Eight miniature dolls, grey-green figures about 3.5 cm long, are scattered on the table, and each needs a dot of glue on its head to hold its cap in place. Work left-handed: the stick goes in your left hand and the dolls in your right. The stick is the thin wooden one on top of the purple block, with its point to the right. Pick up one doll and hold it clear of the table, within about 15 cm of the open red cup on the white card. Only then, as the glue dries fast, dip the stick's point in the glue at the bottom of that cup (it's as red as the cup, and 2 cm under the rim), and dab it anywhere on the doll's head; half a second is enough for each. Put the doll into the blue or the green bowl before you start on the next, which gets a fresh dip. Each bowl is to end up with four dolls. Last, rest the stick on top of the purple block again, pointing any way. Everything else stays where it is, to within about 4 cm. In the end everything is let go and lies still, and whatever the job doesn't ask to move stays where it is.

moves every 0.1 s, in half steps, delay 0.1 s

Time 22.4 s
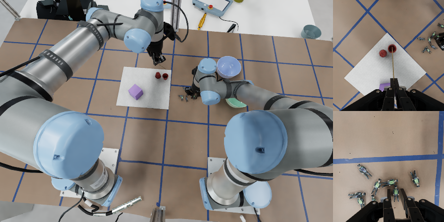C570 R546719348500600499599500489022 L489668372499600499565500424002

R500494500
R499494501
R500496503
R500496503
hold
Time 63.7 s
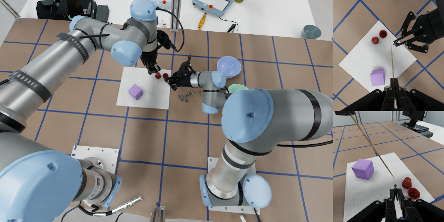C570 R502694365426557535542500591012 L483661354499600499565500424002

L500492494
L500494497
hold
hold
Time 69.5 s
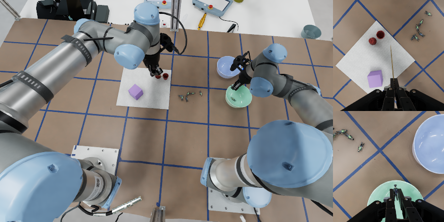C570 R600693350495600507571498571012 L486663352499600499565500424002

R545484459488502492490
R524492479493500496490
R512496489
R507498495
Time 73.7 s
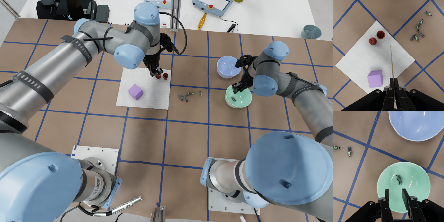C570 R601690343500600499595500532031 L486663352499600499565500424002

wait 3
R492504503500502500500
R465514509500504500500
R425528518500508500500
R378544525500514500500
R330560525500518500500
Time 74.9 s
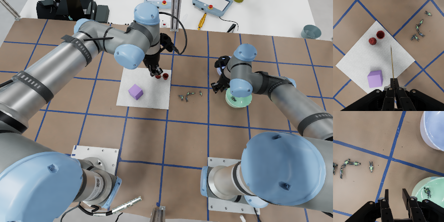C570 R570699348500600500598500521031 L486663352499600499565500424002

R307568475500518500500
R307568464500518500500
R322564459500518500500
R359550462500514500500
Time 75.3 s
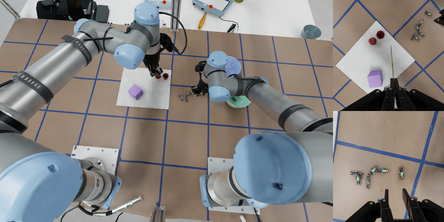C570 R550706346500600500599500515031 L486663352499600499565500424002

R406534473500510500500
R447522482
R472512489
R488508495
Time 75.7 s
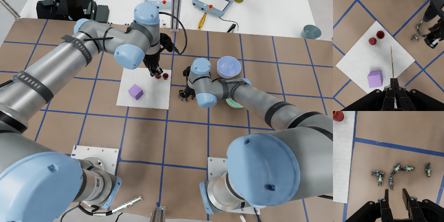C570 R536711342500600500599500510031 L486663352499600499565500424002

R494506497
R499504499
hold
hold
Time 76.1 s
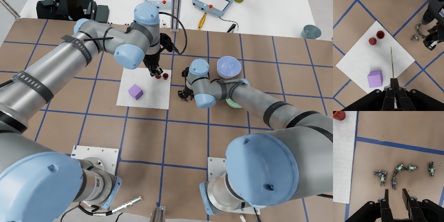C570 R535711342500600500600500509031 L486663352499600499565500424002

hold
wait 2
R499508507500498500489 L500506508
R497516516500498500489 L502512518
R495526517500498500489 L503518527
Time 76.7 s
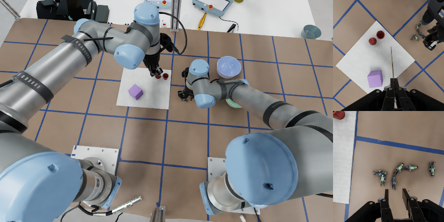C570 R535712342500600500600500510031 L486663353499600499565500424002

R495532520 L505520534
R497534516 L505520537500500503498
R496534510 L506522538
R497526506 L506522538
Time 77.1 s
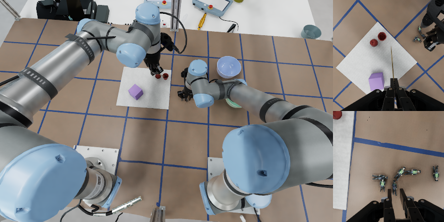C570 R535716344500600500599500510020 L486666356499600499565500424002

R499520504 L506524538
R499514501 L506524538
R500508500 L505524537499500501498
R500504500 L505526537
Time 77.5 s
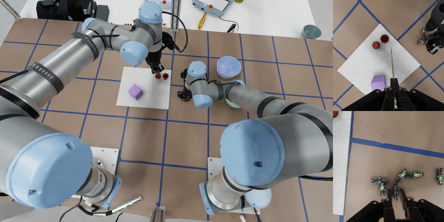C570 R535718344500600500599500510020 L487669361498600499565500424002

L505526537
L505524531
L504520528499500501498
R500500500500500500481 L503514521
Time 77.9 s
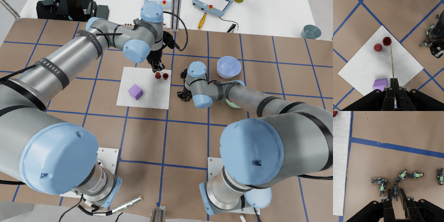C570 R535719344500600500599500510020 L487671364497600498565500424002

R499500501500500500481 L504510517
R500500500500500500481 L502508513
L503508511499500501498
R500488500501498501490 L502506510
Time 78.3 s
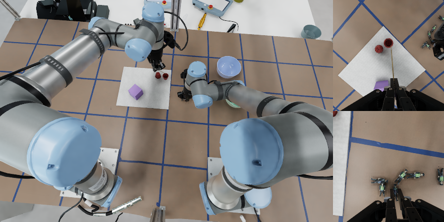C570 R535719344500600500599500510011 L488673366497600497565500424002

R499476501503496500490 L500506508
R499464501504496501490 L502504507
R499462499 L500504506
R492462506514486502490 L502504507499500501498
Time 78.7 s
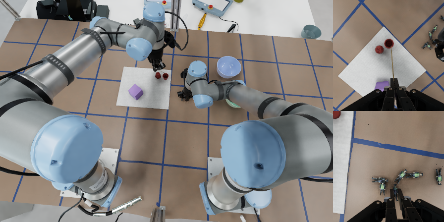C570 R535716344500600501599500512011 L488674367497600497565500424002

R485464511523474504490 L502504507
R474474517532464507490 L500504508
R470482521537458509490 L502506507497500503498
R466488523540454512490 L502506507
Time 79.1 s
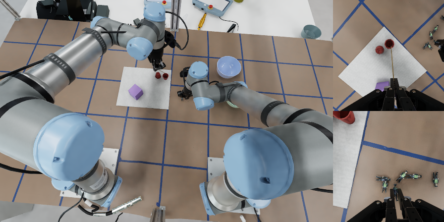C570 R533713345498600509598500520011 L488674368496600497565500424002

R463492523542454513490 L503506508
R462492525542452516490 L503506508
R462492525541452518490 L503506508
R465490525541452520490 L503506508
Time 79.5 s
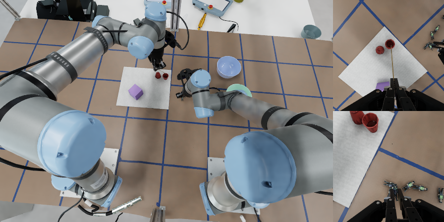C570 R529712348489596524592501539011 L488675369495600496565500424002

R463488523539452522490 L503508508499500501498
R463484523535458521490 L503506508
R463480523531462520490 L502506507
R463476523526466518490 L502504507
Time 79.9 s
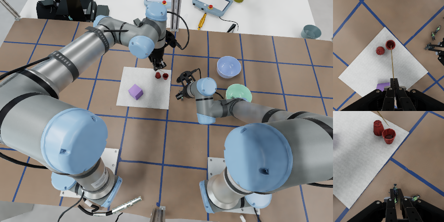C570 R524710352473589537582501558011 L489676370495600495565500424002

R470478519521474516490 L502504504
R470478519518476513490 L502504504
R470476519515478513490 L502502504499500501498
R469476520515478513490 L502502504
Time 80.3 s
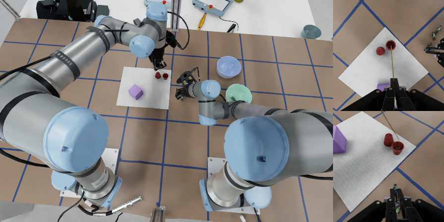C570 R520708354464584540575500566011 L489677370495600495565500424002

R467474522515478513490 L502502504
R471478520513482512491 L502502504
R471476520512482514492
R471476520512482514492
